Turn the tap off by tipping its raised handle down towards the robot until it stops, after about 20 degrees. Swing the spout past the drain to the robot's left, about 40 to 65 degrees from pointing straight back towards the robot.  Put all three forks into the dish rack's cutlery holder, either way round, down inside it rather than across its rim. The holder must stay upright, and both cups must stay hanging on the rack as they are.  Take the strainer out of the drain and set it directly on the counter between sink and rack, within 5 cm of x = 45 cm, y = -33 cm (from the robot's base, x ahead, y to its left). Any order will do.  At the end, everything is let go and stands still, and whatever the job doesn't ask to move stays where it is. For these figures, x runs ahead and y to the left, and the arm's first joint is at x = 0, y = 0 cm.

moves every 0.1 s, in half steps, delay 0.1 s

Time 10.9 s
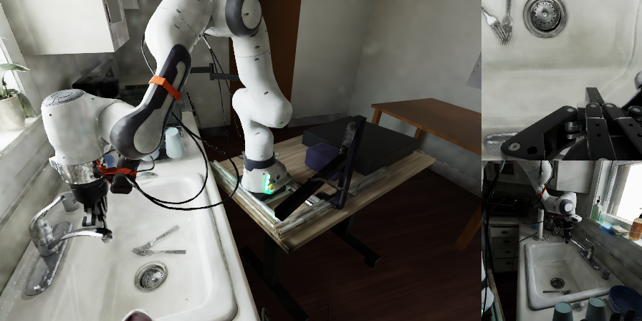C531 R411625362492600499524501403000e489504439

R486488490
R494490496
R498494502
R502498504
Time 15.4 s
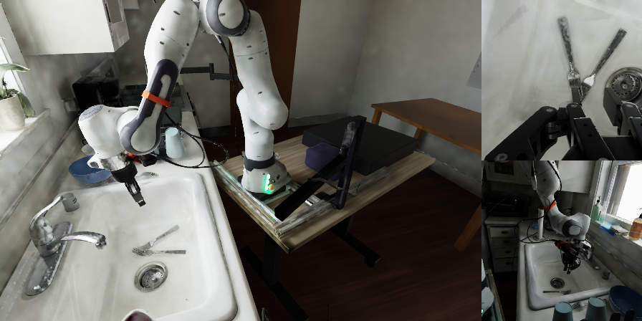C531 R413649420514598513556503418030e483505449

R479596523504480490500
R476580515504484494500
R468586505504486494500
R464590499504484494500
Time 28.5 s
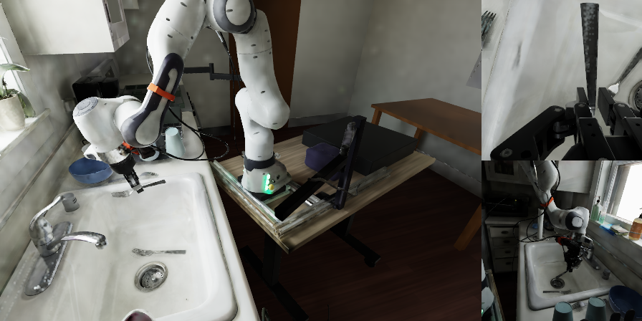C531 R410635427507595530555521419019e491500452

R487368602523526533490
R481372617523528535490
R485398616519524531490
R489420612517522528490
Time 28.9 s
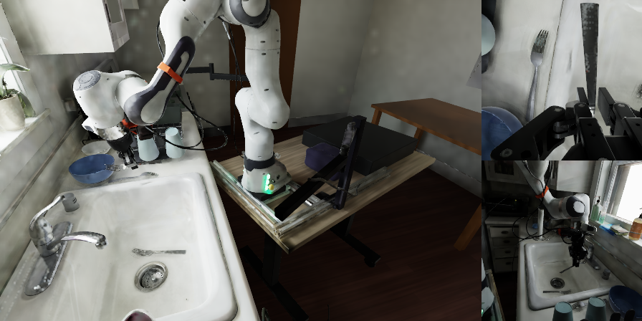C531 R405617441496592539539537416019e501497458

R491438606515518524490
R498458580512514516490
R498460578512514516490
R494458582515514518490
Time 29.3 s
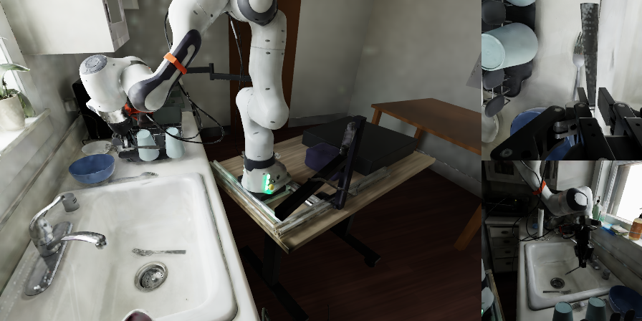C531 R401610453492590544528544415019e506495462

R489452592515514520490
R494460578512512516490
R496460580512512516490
R494458584513512518490
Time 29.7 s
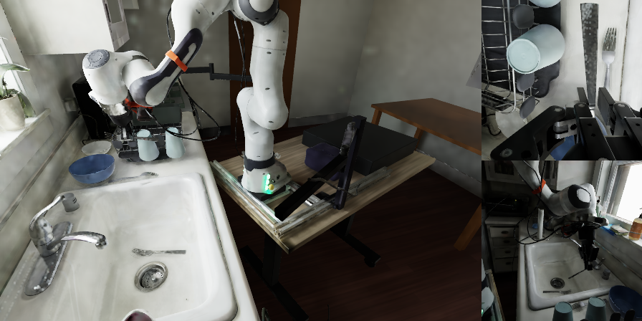C531 R398605464488587549519550416019e508495464

R493456592515514520490
R496462578513512518490
R496464578513512518490
R494466582513512520490
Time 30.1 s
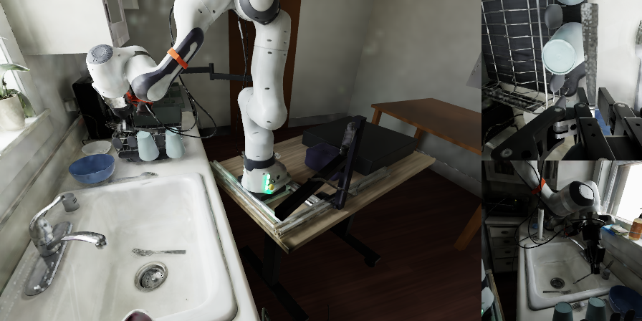C531 R395600475485583554510556417019e510495466

R491464592513514520490
R494472576511510518490
R490472578511510518490
R488472580511510520490
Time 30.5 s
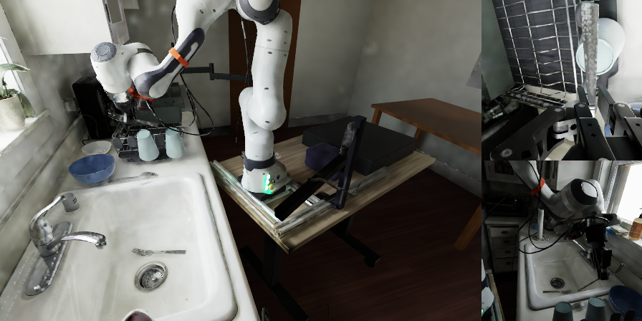C531 R393596487483579559500560420019e511495467

R485472590513512522490
R488476574511510520490
R486478576511510520490
R484480580511510520490
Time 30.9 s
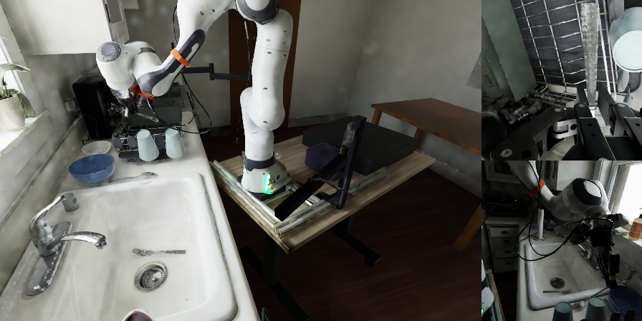C531 R391593498481574564490564423019e511495468

R483480591513512522490
R484484574511510518490
R484488578511510518490
R480492583511510518490
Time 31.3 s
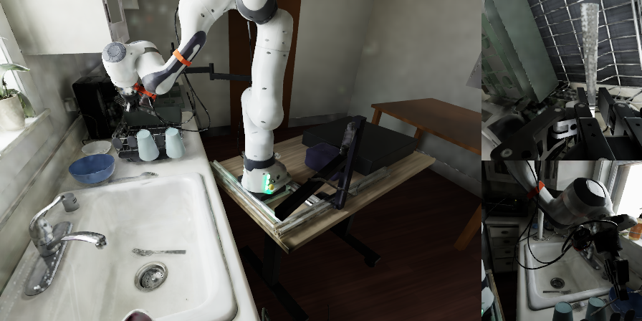C531 R389591510479570569479565427019e511495469

R477492595513512520490
R478494579510510516490
R476496579512510516490
R474496583513510518490
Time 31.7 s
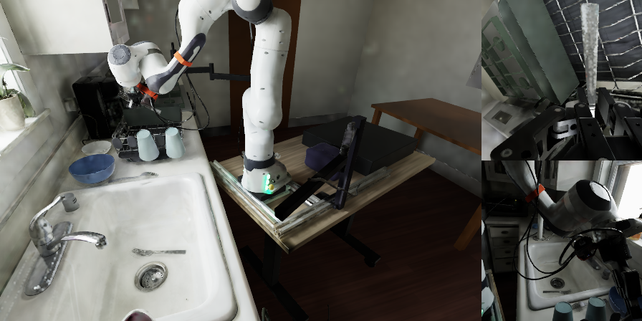C531 R388590522479565573470567432019e508495470

R473498593515512520490
R476498579510510516490
R476500581510510516490
R474498585513510518490
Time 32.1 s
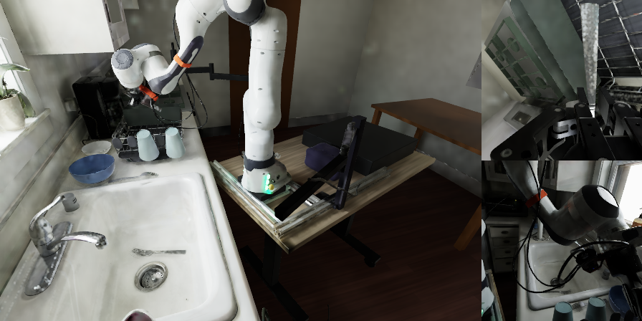C531 R386590533479560577460567437019e504496470

R473498595515510520490
R476498579512508516490
R476500581512508516490
R474498585513510518490
